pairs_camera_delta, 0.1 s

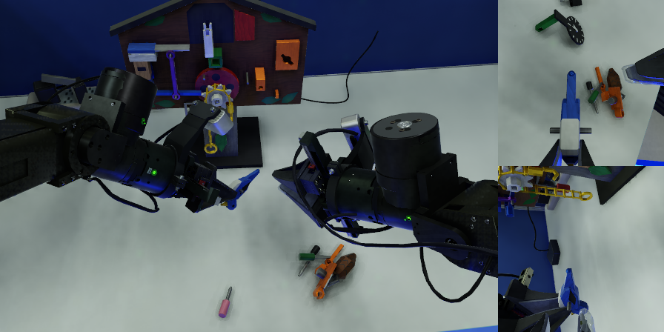R 44 20 582, -71 -11 69, 44 70 56, 18. L -31 35 604, 73 28 62, 55 29 -78, 11. Camera 618, 0 -68 -73

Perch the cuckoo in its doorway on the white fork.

R: position x=-6 y=-2 z=+6 rotation rx=-0.5 ry=-0.3 rz=+0.2 grip=+1 | L: position x=+0 y=+0 z=+0 rotation rx=+0.0 ry=+0.1 rz=+0.0 grip=-11
